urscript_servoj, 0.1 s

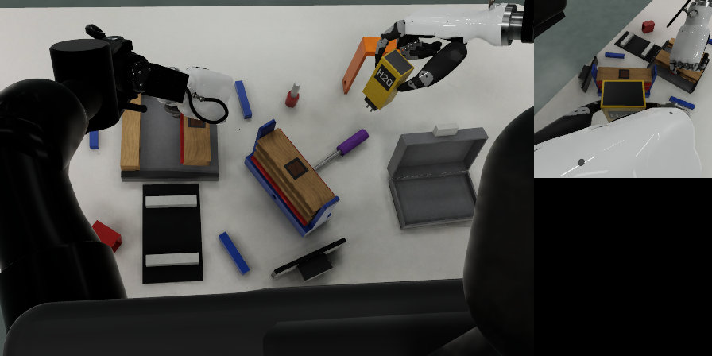R joints 70 -37 15 63 -82 33 31, 438 -120 246, -44 62 -65, 81 59 0, 39, tips -36 115 223, -30 170 204, -40 120 159, -60 125 150, -80 130 142. L joints -79 17 35 -48 130 30 -26, 480 159 50, 13 16 -98, 2 -99 -16, 44, tips 36 114 225, 30 174 207, 41 123 159, 61 128 151, 82 134 144. Camera 5 181 879, 39 -16 -91, -6 -99 14
servoj([1.2295, -0.6507, 0.2645, 1.0915, -1.4312, 0.5710, 0.5419]) # right
rq_move(152) # right
set_thumb([-0.036, 0.115, 0.223]) # right
set_index([-0.030, 0.170, 0.204]) # right
set_middle([-0.040, 0.120, 0.159]) # right
set_ring([-0.060, 0.125, 0.150]) # right
set_little([-0.080, 0.130, 0.142]) # right
servoj([-1.3871, 0.2899, 0.6051, -0.8355, 2.2609, 0.5191, -0.4458]) # left
rq_move(135) # left
set_thumb([0.036, 0.114, 0.225]) # left
set_index([0.030, 0.174, 0.207]) # left
set_middle([0.041, 0.123, 0.159]) # left
set_ring([0.061, 0.128, 0.151]) # left
set_little([0.082, 0.134, 0.144]) # left

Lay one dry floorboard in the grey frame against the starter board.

rq_move(255) # right
servoj([-1.3834, 0.2838, 0.6023, -0.8302, 2.2564, 0.5194, -0.4499]) # left
rq_move(255) # left
set_thumb([0.036, 0.113, 0.225]) # left
